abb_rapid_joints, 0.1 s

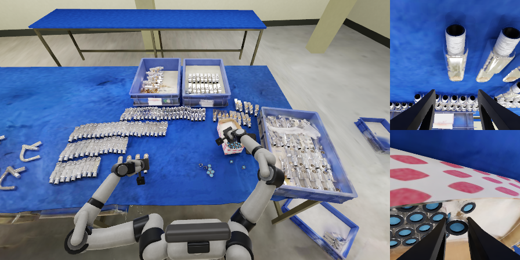R joints 47 158 58 -86 31 -4 -48, 614 -258 81, 39 -6 -92, 82 48 32, 22. L joints 39 96 65 -132 -39 -48 -49, 430 308 79, 54 6 -84, -11 99 -1, 45. Camera -69 18 1013, 63 -3 -77, -4 -100 2
T_ROB_R: MoveAbsJ [47.0,158.4,58.4,-86.4,30.8,-4.5,-47.7], vmax, fine, tool0;
T_ROB_R: g_MoveTo 22.4;
T_ROB_L: MoveAbsJ [38.9,96.5,65.3,-131.5,-38.8,-47.9,-49.4], vmax, fine, tool0;
T_ROB_L: g_MoveTo 44.9;

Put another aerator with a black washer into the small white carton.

T_ROB_R: MoveAbsJ [47.9,159.4,58.3,-85.6,30.5,-4.3,-47.0], vmax, fine, tool0;
T_ROB_R: g_MoveTo 0.0;
T_ROB_L: g_MoveTo 46.2;
